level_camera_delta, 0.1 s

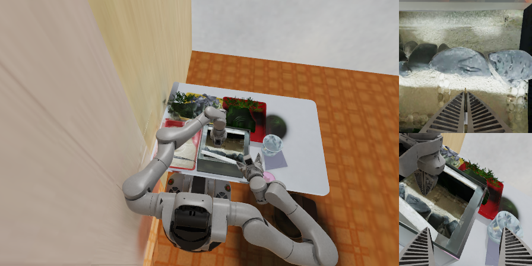R 301 1119 513, 7 66 75, 90 -36 23, 119. L 149 1280 687, 5 100 5, -99 5 12, 1. Camera 1373, 2 85 52, 100 -2 0

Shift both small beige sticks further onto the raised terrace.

L498503499500500500499
